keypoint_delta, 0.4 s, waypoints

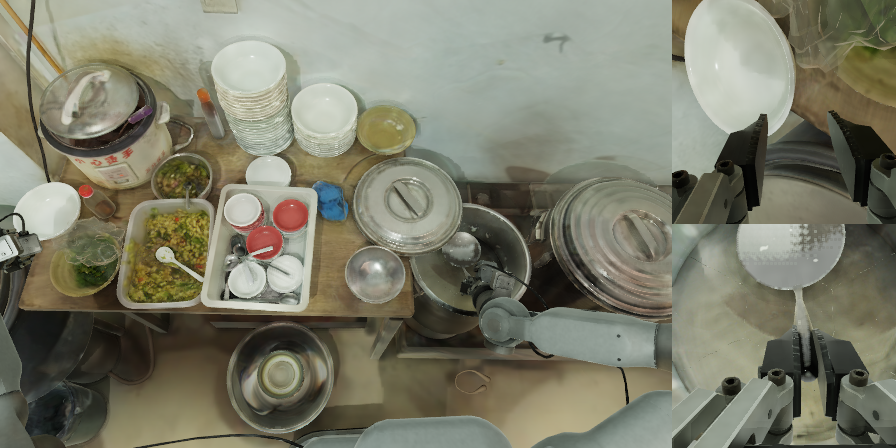R 357 1111 354, 9 84 53, 98 0 -18, 12. L -714 945 387, -21 84 50, 33 55 -77, 34. Camera 1095, 0 91 42, 100 0 0

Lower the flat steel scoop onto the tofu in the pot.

R497518504513500498489500503 L500500500502502497499497504
